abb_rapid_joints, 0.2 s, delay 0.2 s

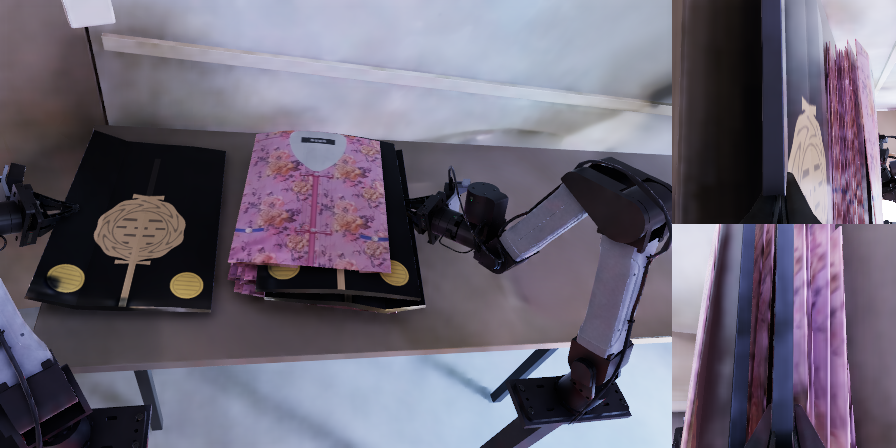R joints 24 114 37 59 -14 68, 408 -174 67, 74 60 -31, -4 -41 -91, 8. L joints 33 129 76 -37 71 12, 406 472 39, 51 -80 -32, 0 -37 93, 2. Camera -256 190 755, 65 -22 -73, -14 -97 17
T_ROB_R: MoveAbsJ [23.6,113.9,36.8,58.6,-14.5,68.1], vmax, fine, tool0;
T_ROB_R: g_MoveTo 8.1;
T_ROB_L: MoveAbsJ [32.7,129.4,75.7,-36.8,71.2,11.9], vmax, fine, tool0;
T_ROB_L: g_MoveTo 2.3;

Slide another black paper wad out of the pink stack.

T_ROB_R: MoveAbsJ [23.6,114.7,36.0,55.2,-13.2,65.7], vmax, fine, tool0;
T_ROB_R: g_MoveTo 0.0;
T_ROB_L: MoveAbsJ [32.9,129.4,75.8,-36.5,74.0,12.4], vmax, fine, tool0;
T_ROB_L: g_MoveTo 0.0;
